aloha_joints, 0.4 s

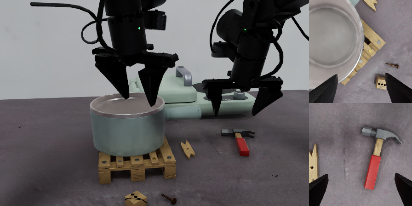R joints 17 98 75 -47 6 16, 375 -206 94, 34 1 -94, -1 -100 -1, 87. L joints -46 109 105 -74 0 1, 286 19 164, 15 -15 -98, -72 -70 0, 59. Camera -227 59 315, 94 -13 -30, -13 -99 0
[-0.796, 1.900, 1.831, -1.291, 0.002, 0.019, 0.67, 0.291, 1.717, 1.310, -0.818, 0.101, 0.287, 0.99]

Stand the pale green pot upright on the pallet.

done
